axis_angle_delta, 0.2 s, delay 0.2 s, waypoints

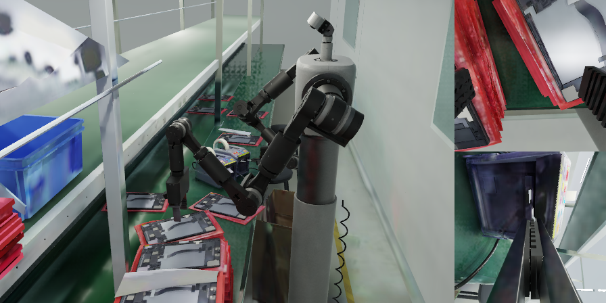R 293 -354 109, 82 -53 -21, 18 -12 98, 0. L 480 426 207, -3 -1 -100, -1 -100 1, 80. Camera 125 1767 930, 13 -93 -34, -99 -14 0

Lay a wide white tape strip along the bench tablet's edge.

right position: -0.4 0.3 0.7; rotation: 0.76 0.65 0.05 0.7; gripper: 0.0
left position: 0.0 0.0 0.0
